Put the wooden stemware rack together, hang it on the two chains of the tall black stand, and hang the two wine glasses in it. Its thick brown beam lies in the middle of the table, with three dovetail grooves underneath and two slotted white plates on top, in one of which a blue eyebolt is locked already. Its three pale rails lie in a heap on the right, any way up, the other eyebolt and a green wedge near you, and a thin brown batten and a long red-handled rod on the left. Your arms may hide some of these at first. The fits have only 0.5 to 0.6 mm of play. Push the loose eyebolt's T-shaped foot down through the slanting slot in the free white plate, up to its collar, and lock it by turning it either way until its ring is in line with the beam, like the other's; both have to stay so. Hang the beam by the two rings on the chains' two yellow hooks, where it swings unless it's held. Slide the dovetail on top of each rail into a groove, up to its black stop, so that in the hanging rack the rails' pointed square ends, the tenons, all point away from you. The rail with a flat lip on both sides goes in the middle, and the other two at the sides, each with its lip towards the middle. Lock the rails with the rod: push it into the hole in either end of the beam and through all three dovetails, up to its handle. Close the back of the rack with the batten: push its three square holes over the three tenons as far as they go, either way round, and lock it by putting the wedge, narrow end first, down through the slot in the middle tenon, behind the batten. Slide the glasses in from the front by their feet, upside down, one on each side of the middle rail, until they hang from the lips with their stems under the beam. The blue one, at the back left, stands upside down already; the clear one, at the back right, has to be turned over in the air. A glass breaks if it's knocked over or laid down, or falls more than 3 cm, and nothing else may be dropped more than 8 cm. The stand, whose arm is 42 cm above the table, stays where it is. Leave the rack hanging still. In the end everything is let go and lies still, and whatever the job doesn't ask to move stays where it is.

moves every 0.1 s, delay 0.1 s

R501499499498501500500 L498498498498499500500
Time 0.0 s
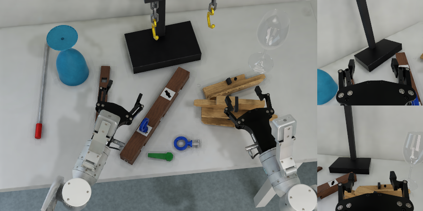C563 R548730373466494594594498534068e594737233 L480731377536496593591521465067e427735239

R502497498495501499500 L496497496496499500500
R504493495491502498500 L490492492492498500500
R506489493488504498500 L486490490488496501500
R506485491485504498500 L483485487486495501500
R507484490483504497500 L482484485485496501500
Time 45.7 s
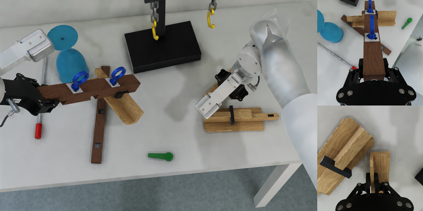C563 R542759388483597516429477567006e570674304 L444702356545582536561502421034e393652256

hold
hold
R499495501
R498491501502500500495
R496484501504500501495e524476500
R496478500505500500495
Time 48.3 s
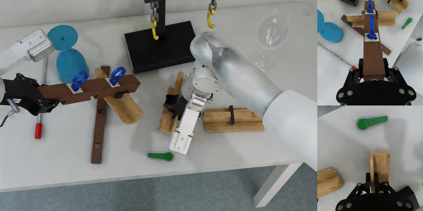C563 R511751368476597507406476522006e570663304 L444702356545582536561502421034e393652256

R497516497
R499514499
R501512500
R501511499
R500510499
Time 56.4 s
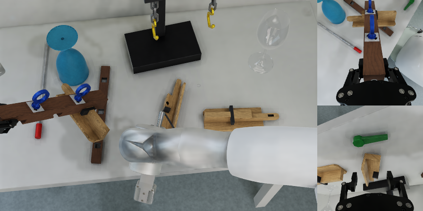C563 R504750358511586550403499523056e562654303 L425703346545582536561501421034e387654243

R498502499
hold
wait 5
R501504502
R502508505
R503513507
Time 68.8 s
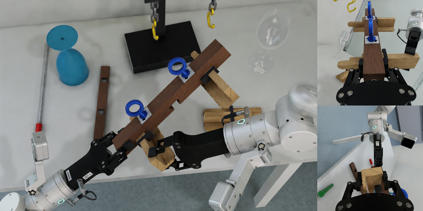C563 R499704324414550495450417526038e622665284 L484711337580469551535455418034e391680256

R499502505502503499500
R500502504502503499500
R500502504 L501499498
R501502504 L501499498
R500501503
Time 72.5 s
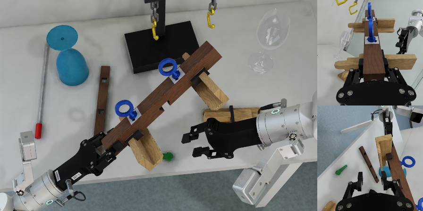C563 R516702331420559506447424537033e629662276 L477709337580470551535455418034e389679252

R527510515494511492500 L478492500
R523508514495509493500 L479492502
R523508513495509493500e502502498 L479492502
R528510516493511492500e501503499 L477491500
R522507513495509494500 L479493501
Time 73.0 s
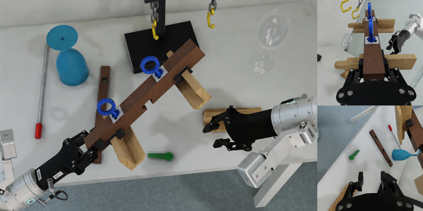C563 R529707338430571512445436554033e630661275 L467706336581470550534454418034e387677247

R523508513495509494500 L479493501
R528510516494511492500 L476491500
R523508514495509494500 L479492502
R522508513495509493500 L480492501
R527511516493512491500 L478492500e497501486
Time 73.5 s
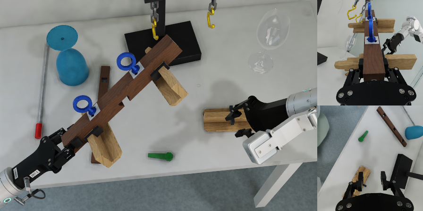C563 R540711345442580516448448568033e629661275 L458704336581470550534454418034e386675242

R520508513495509493500 L481493501e497502488
R513513513495509493500 L489499500
R512519517493512491500 L493501498
R506526519491514489500 L500503499
R499528520491514489500 L507506500
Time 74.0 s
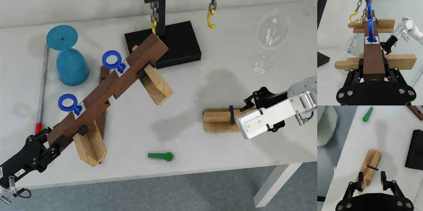C563 R548719354459590517458465584033e623658281 L453702336580469551535455418034e385676240

R495530519491513489500e469491529 L513509500
R495532519491514489500e465491529 L515510499
R495530520492514488500 L515510498
R494530520492514489500 L516510498
R494530517492513490500 L515510498
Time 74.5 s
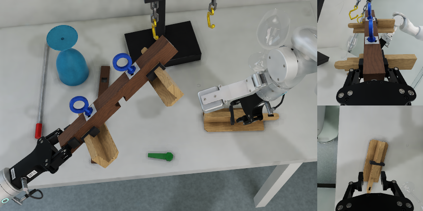C563 R544733364481598511475484596033e606656294 L459706337580469551535455418034e386678243

R496526515492512491500 L513509498
R497521512494509493500e463502516 L510507498
R498517510496507495500e468500511 L509506499
R502513510497506494500 L508505499
R500510508497505495500 L506504499e500505499
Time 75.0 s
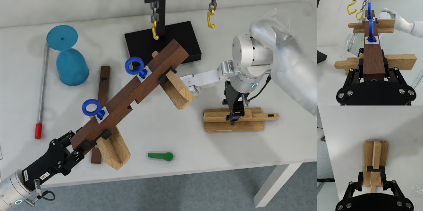C563 R542743369494600504489496599033e588659302 L464709337580469551535455418034e387679245

R499510505497505497500 L505503498e500505498
R499509504498504497500 L503502499
R500507502499503498500 L502502499
R499506502499502498500e485499502 L503502500
R500507504498503498500e480500503 L503502500
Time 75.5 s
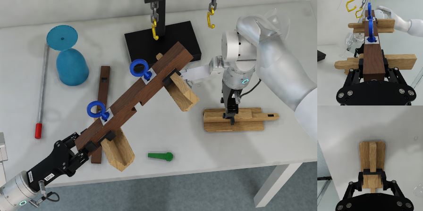C563 R540747371497600500496500600033e579661304 L465710337580469551535455418034e387680246

R502506506499502496500 L504502499
R502504503499502497500 L502501499
R500503500 L502501499
hold
R501502499
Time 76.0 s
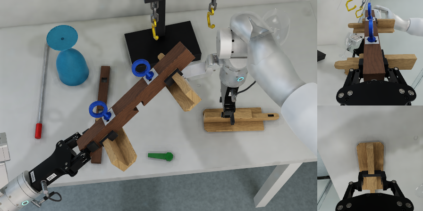C563 R540748372501600499498501600033e574662304 L466711337580469551535455418034e388681246

R501502499
hold
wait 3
R500505500
R500510499501499501500
R501515499
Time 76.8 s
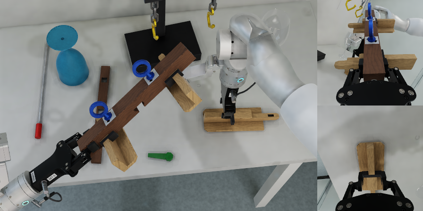C563 R541750372501600500498500600033e574663304 L466711337580469551535455418034e388681246

R501516498
R499515498
R499509499
R499507500
R499507500
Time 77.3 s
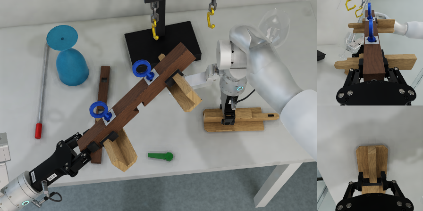C563 R541756372501600500498500600033e575666305 L466711337580469551535455418034e388681246

R499508500
R498507500
R498505500e498498500
R499505500e498498500
R502505502
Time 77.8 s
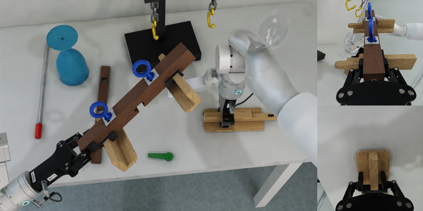C563 R541760371500600500497500600033e574667305 L466711337580469551535455418034e388681246

R500503502501500501467
R499502500500500501467
R500500500500500501480
R499499500500500501487
R499499500500500501487
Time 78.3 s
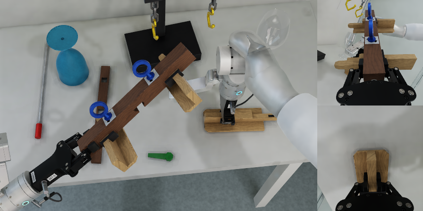C563 R541761372500600500497500600014e575667305 L466711337580469551535455418034e388681246

R499499500500500501487
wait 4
R499496500502500500490
R499492500503500500490
R500482501506499501490
R501475502509500501490
R504472499509497501490 L501501499
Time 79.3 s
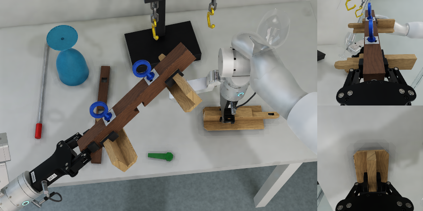C563 R541755372498600509498491600014e581661303 L466711337580469551535455418034e387681246

R505474495508493500490 L502501497499499500490
R512481492505489497490 L503503495498498501490
R516486489502486495490 L503503494
R521491487500483493490 L504503494499498501490
R522492487500482493490 L505504493498498501490
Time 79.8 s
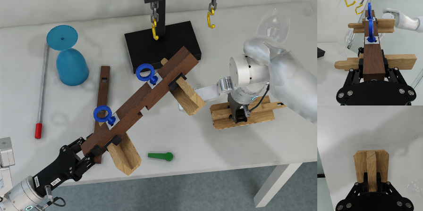C563 R548746367500599515472485595014e593650299 L469713334580472553537453420034e387680244

R522493486499482493490 L504505492498498501490
R523493486499483492490 L504505493498498501490
R522494487499483492490 L505505493498498501490
R522494487499482493490 L505504492498498501490
R523493487499482493490e516495490 L505504492498498501490
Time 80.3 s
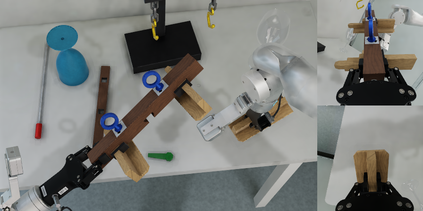C563 R557743361506599515444491582014e598645295 L472715331579475557540451423034e386680242

R523493486499483492490e517496490 L504505493498498501490
R518493486499483494490 L505505493498498501490
R519492487499482493490 L505505492498498501490
R522493487499482493490 L505504492499498501490
R522493486499482493490 L504504492499498501490
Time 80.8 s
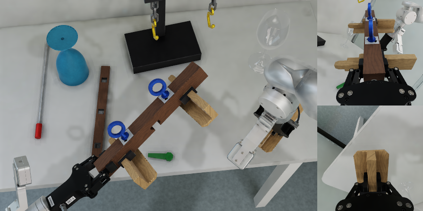C563 R567740354513598516419501559014e605641290 L475718327577479560544449426034e386679241

R522493487499482493490e518499487 L505504492498498501490
R521493487499482493490e519502487 L505505492498498501490
R516494488499483494490 L506504494499497502490
R514494489499483493490 L507505496500497502490
R509496494499482493490 L511505500502496502490
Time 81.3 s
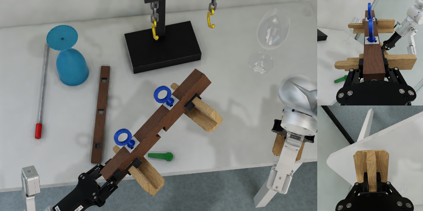C563 R577737348519596520405513530014e612640285 L478721324575483564548448429034e386680241

R503497499499482494490e505503498 L515506503504496504490
R496498503499482495490e500506503 L519506506506495505490
R490500505498482495490 L521505510507494505490
R488501507498481494490 L523506510507495505490
R488500508499481494490 L522506511507495505490e512519518
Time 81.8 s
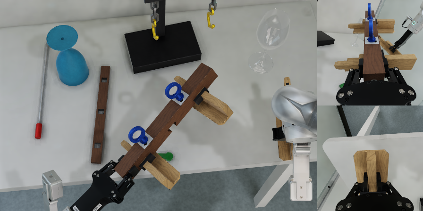C563 R574736349522595524403523496014e612640286 L487724329569483570560460431034e389685249

R489500508499482495490 L522506511508494505490e513522516
R488500508499482495490e495507507 L521506512508494505490
R489500508499482494490e496509507 L522505511508494505490
R487500507498482495490 L522504512508494505490
R487500507498482495490 L523505512508494505490
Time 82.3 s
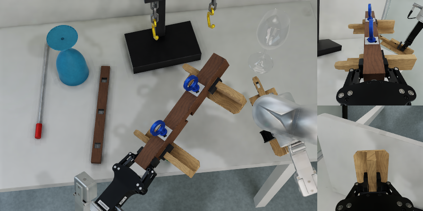C563 R567736352522593529414532461014e608642289 L498729336562481576573479435034e397695259

R488500508499482495490 L522505512508494505490
R488500507499482495490 L522505512508494505490e520524509
R488500507498482495490 L522505512508494505490e521524508
R488500507498481495490 L521506512507494504490
R488500508499482495490 L522505512507494505490
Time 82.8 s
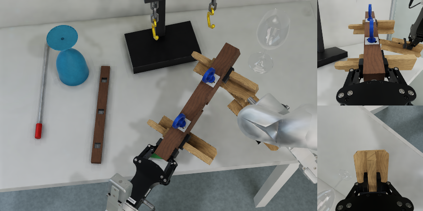C563 R562736355520592534433538436014e605643291 L507732342557478580581494441034e406704264

R485498507499485496490e486491505 L519504511507495504490
R484495506499488496490e481483504 L515502509506496503490
R494493507501493496490 L508501506503497502490
R496494506501497498490 L504499503
R494494505e485484500 L502498502502499500490
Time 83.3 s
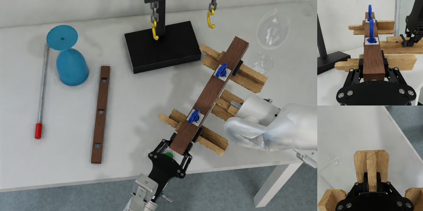C563 R556735356518592535448540424014e600640293 L513734346553476581584502446034e413709268

R492492506e482479499 L501498502
R497492506501499499490 L501499502
R498494505 L500499502
R497495504e488489499 L500498501
R494494505e486487499 L500497501
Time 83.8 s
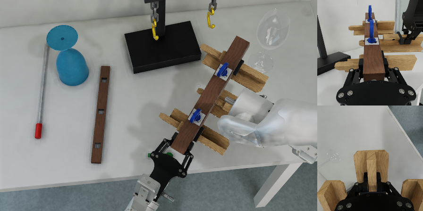C563 R552733357517592535449539423014e595636293 L513734346553475581584503446034e414710269

R497493505 L500497501
R499496504
R501498503
R501498503
R501499502
R501499503
R501499502
R501499502
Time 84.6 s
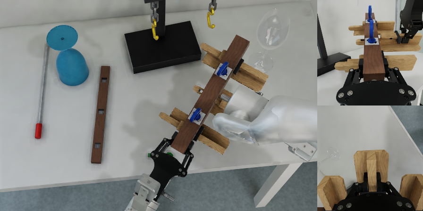C563 R551731358518592536449540424014e592633292 L513734346552475581584503447034e414710269

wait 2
R499500501
R498500501499500500490
R497500501498500501490
R495500502497500502490
R493500503e490495501
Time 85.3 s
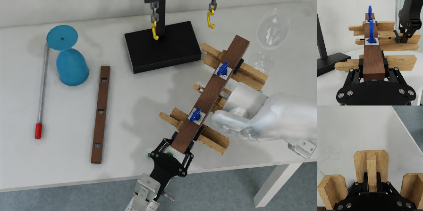C563 R550731359517593534449538423014e591633293 L513734346552475581584503447034e414710269

R493500504e487494501
R498499502
R497499502
R495500503
R494500503
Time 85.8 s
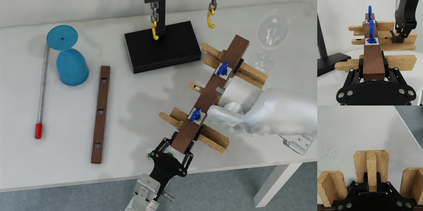C563 R547730360517593533449537423014e588632293 L513733347552474581585503447034e414710269

R494500503
R495500502
R497500501
Re495497500
Re495497499
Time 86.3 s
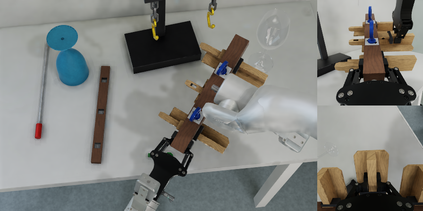C563 R546731361517593533449537423014e586632294 L513733347552474581585503447034e414710269

hold
hold
hold
R498500501
R497500502
R493500504
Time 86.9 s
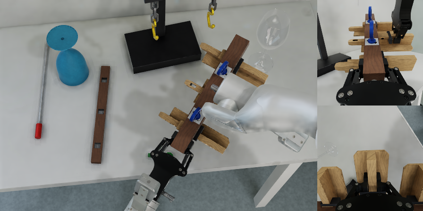C563 R545730362517593533448537423014e584632294 L513733346552474581584503447034e414710269

R491500506499499500490
R490500507
R491500507
R493500505
R494500505
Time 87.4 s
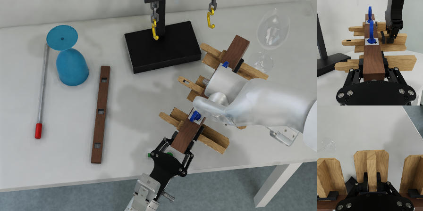C563 R541730364516593532449536422014e581633295 L513733346552474581584503446034e414710269

R494500505
R493499505
R495499504
R496500503
R497500502
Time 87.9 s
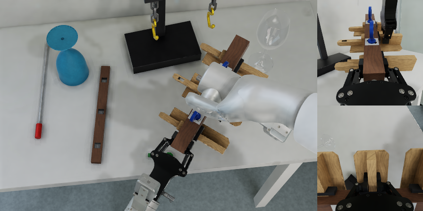C563 R539730366516593532449536422014e578634296 L513733347552474581585503447034e414710269

R498499502
R498499501
R498499501
R498499501
R498499501
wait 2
R499500501500500501514
R499500501500500501512
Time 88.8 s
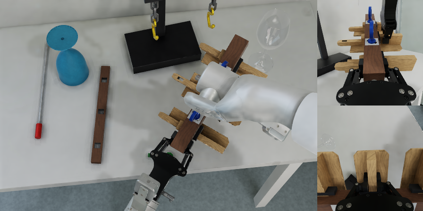C563 R538730366516593532449536422019e578634296 L513734346552474581584503446034e414710269

R500500500500500501510
R503501499
R502501499
hold
hold
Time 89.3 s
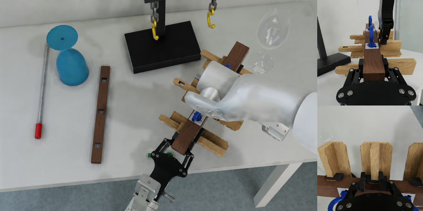C563 R538730366515593533449536422025e578634296 L514734346553475581584503446034e414710269

hold
hold
hold
hold
hold
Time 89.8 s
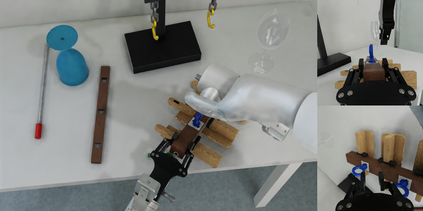C563 R538730366515593532449536422025e579634296 L513734346553474581584503446034e414710269

R501500499500502501509
R501499499500504503509
R503498499502507507506
R503497498503510510500
R504496496503513512500
R504496496503514513500
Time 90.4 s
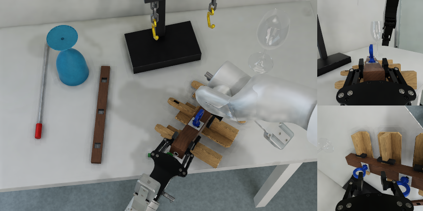C563 R539730365507594532433528431033e585634294 L513734346553474581584503446034e414710269

R506496496503514513500
R505496495503514512500
R505496495504514513500e532509492
R505496496504514513500e534513491
R502498494502514514500
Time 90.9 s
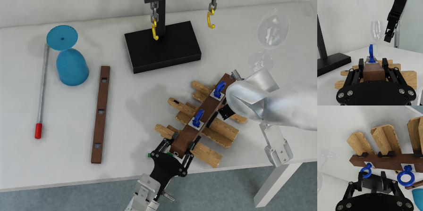C563 R542728363494592538413513453033e598634290 L513733346553474581584503446034e414710269

R502498494502514514500
R504497494503515514500
R504496494503514513500
R503496494503514513500e526514487
R504496495503514513500e526516487
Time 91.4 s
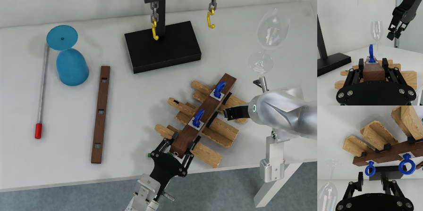C563 R544726361482587545403492477033e612639285 L513733346552474581584503446034e414710269

R503498493502514514500
R503497494502514514500
R504497494503514513500
R504498494503515513500
R504498493502514514500
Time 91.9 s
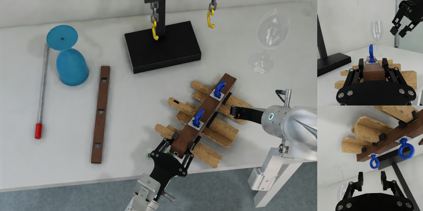C563 R546725359473578556406466503033e624646277 L513733346552474581584503446034e414710269

R504498493502514514500
R504498494502514513500
R503498493502514513500
R504498493503514514500
R504498493502514514500
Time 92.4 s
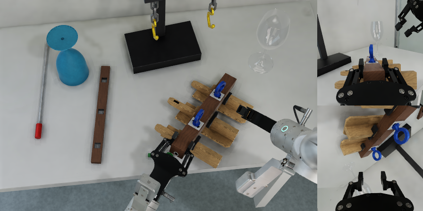C563 R549723357471569566419445522033e630651271 L513733346552474581584503446034e414710269

R504499493501514513500
R503498494502514513500
R502501495498513514500e507515492
R501504496495511514500e505514494
R501502499497506508500
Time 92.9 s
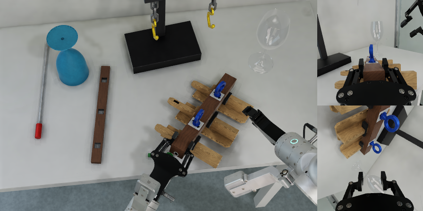C563 R550723355471563572443428540033e634657267 L513733346552474581584503446034e414710269

R501501499499502502500
hold
hold
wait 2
R500504500494504506500
R499506501490507512500
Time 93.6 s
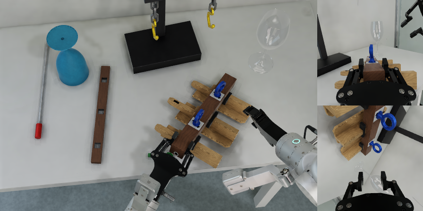C563 R550724355471565570448428545033e635659266 L513733346552474581584503446034e414710269

R500505504489508513500
R500506503489508513500
R500505504489508513500
R499506503489508514500
R499506504489508514500
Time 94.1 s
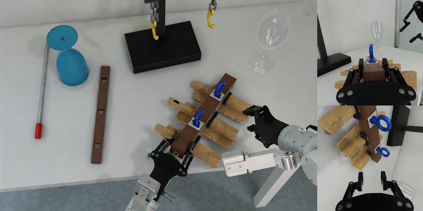C563 R549727355464571560473430567033e635661267 L513733346552474581584503446034e414710269

R500506503489507513500
R500506504489508513500
R500506504488508514500
R499506504488508514500
R500506504489508513500
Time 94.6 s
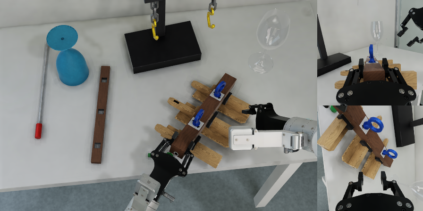C563 R549730356454574549500444583033e635664268 L513733346552474581584503446034e414710269

R499507503489507513500
R499507503489507513500
R499507503488508513500
R499507503488508514500
R499507503489508514500e499513502
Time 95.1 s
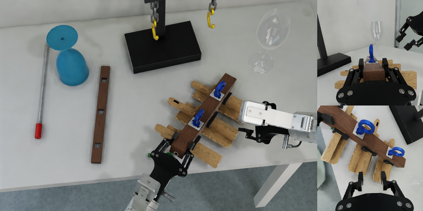C563 R548733357442571540523467592033e634667269 L513733346552474581584503446034e414710269

R500508503489508513500e499513502
R499507502488508514500
R499507503488507514500
R499507503488507513500
R499507503488508513500
